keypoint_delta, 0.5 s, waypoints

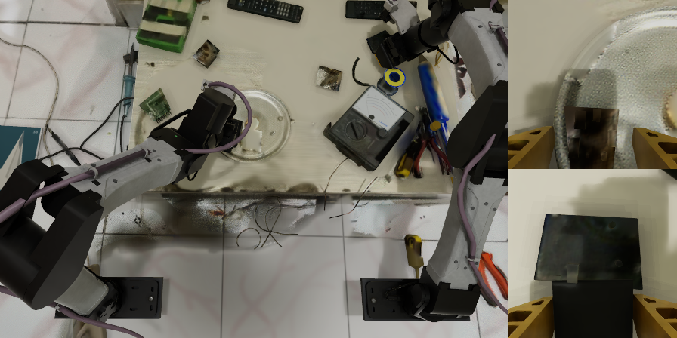R 326 724 473, -19 93 30, 84 0 54, 49. L -76 724 294, 17 80 58, 96 1 -28, 51. Camera 743, 0 97 25, 100 0 0

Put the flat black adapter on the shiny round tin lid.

R483411489533499526461498482 L496423510513502488507503500
